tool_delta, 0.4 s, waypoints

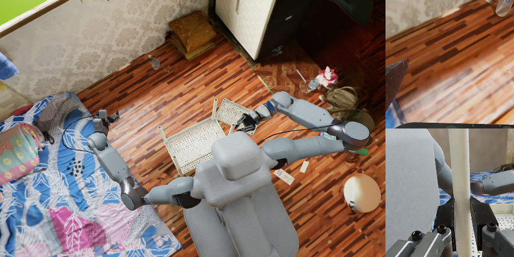R 155 1313 362, -85 -1 -53, -53 1 85, 15. L -531 1639 600, -2 59 81, 100 1 2, 101. Camera 2017, -2 96 28, 100 2 0

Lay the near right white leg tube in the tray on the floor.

R500498496497497497485
